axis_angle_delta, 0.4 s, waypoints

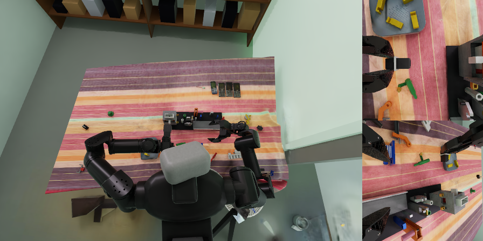R 337 -177 118, 13 71 -69, 98 -18 0, 92. L 248 90 90, 12 -2 -99, -11 -99 0, 23. Camera 66 0 1286, 30 0 -96, -5 -100 -2

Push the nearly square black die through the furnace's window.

right position: 0.5 -1.4 2.5; rotation: -0.04 -0.67 0.74 6.5
left position: 2.4 -1.6 0.9; rotation: -0.66 -0.25 -0.71 6.0; gripper: 0.0
